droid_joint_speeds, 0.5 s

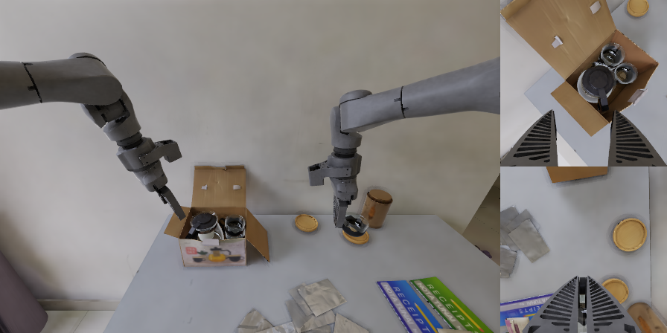R joints 44 -39 -126 -94 35 -53 65, 386 -260 144, -3 -11 -99, 99 -17 -1, 11. L joints -41 64 105 -104 -71 74 -30, 392 267 198, 18 -19 -97, -72 -70 0, 98. Base. Camera -117 25 600, 89 0 -45, 0 -100 0

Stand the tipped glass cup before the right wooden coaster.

[-0.09, 0.05, -0.18, 0.08, 0.03, 0.06, -0.19, 1.00, 0.00, 0.00, 0.00, 0.00, 0.00, 0.00, 0.00, 0.17, 0.000, 0.000, 0.000]
